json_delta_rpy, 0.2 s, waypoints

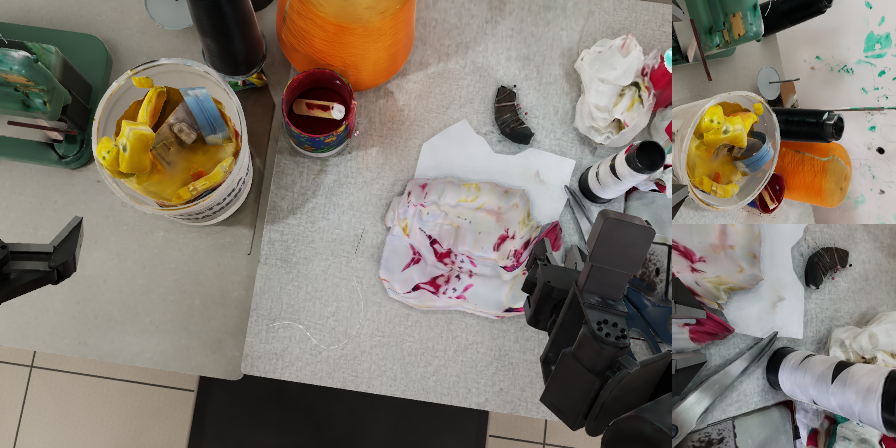R 303 -206 20, 61 -6 -79, -10 -99 -1, 27. L 263 319 206, 80 -23 -56, -29 -96 -1, 107. Camera 165 32 814, 17 3 -99, 15 -99 0

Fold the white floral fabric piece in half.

{"right": {"position": {"x": -0.5, "y": 0.1, "z": 0.2}, "rotation": {"roll": -0.1, "pitch": 0.2, "yaw": 0.1}}}
